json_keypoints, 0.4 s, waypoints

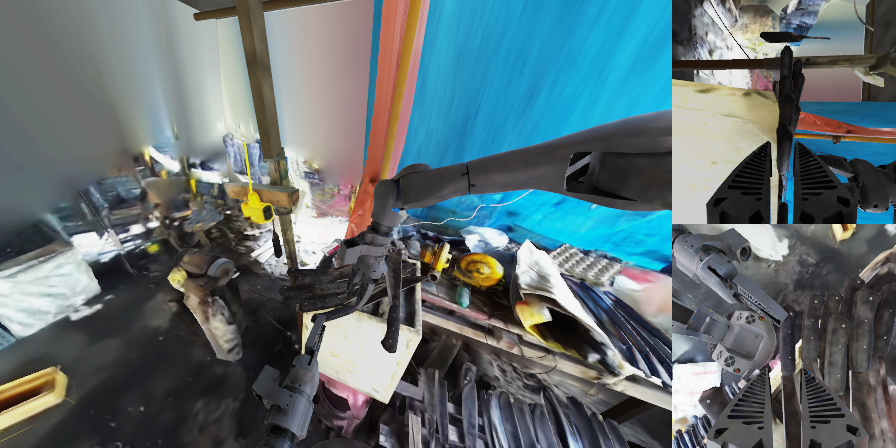R 461 -31 69, -9 24 -97, 92 39 1, 46. L 408 68 15, 97 -25 -7, 7 -2 100, 35. Base. Camera 57 24 563, 87 0 -50, 0 -100 0
{"right": {"points": [471.8, -60.8, 184.7, 430.3, -44.2, 68.5, 491.0, -18.8, 69.1]}, "left": {"points": [291.7, 98.4, 23.8, 409.4, 67.6, 42.7, 405.7, 68.5, -11.8]}, "base": [0.0, 0.0, 0.000]}

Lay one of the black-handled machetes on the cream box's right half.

{"right": {"points": [470.7, -49.3, 150.4, 427.8, -34.2, 34.5, 489.3, -8.2, 34.4]}, "left": {"points": [254.6, 119.9, 1.6, 372.5, 89.1, 21.6, 368.4, 90.4, -36.3]}}
